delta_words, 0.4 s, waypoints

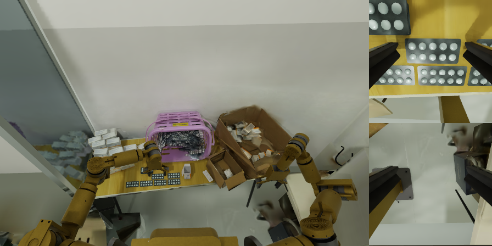R 454 1101 449, 0 100 -2, 100 0 0, 91. L -195 1225 586, -1 100 4, 100 1 6, 89. Camera 1234, -1 76 65, 100 1 0

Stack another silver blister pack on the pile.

L down 4 tipright 1 open 2
